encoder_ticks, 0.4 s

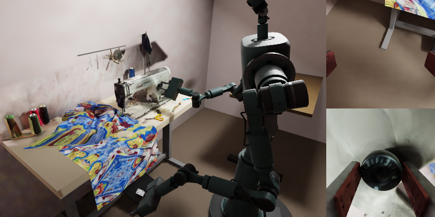R joints 123 -82 43 72 -73 -61 51, 686 -378 135, 94 -33 0, 22 62 -75, 36. L joints -82 -89 104 -103 18 44 -21, 553 418 -120, 66 1 -75, 0 -100 -2, 86. Base. Camera 255 1010 690, 26 -85 -45, -96 -29 0
3452,1121,2534,2866,1216,1359,2625,36,1113,1039,3236,877,2255,2552,1809,86,0,0,2048

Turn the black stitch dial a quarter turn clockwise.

3447,1109,2552,2858,1199,1372,2780,50,1113,1039,3236,877,2255,2552,1809,86,0,0,2047
